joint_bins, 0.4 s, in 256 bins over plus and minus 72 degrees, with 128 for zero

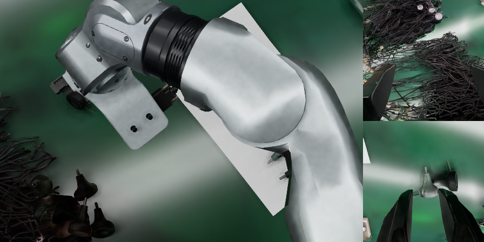R joints -102 -19 93 45 -37 -56 39, 311 -8 52, 10 6 -99, -34 94 2, 25. L joints -5 49 55 -42 1 85 -83, 221 288 191, 77 -29 -57, -34 -94 2, 82. Camera 150 -43 717, 13 -6 -99, -30 -95 2

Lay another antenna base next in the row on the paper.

125 125 131 117 102 127 103 74 128 128 128 128 128 128 128 255
